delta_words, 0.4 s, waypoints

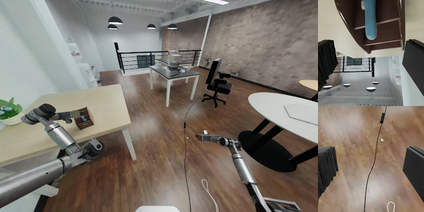R 406 719 503, 0 75 66, 100 -1 0, 72. L -633 468 508, -23 60 76, -96 -2 -27, 71. Base. Camera 631, 1 60 80, 100 -1 0

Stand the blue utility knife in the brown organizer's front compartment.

R right 0 tipaway 0 L up 3 near 1 tipaway 0 open 1 B500500500
